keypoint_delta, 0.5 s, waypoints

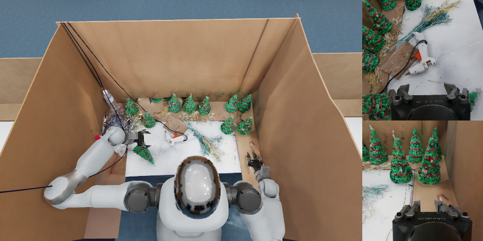R 444 1253 406, -2 52 85, 100 1 2, 31. L -221 1195 482, 51 81 27, 8 27 -96, 79. Camera 1354, -1 89 46, 100 2 0

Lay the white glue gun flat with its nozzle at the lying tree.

R500484513496484509505484509 L529502543460510470518520450
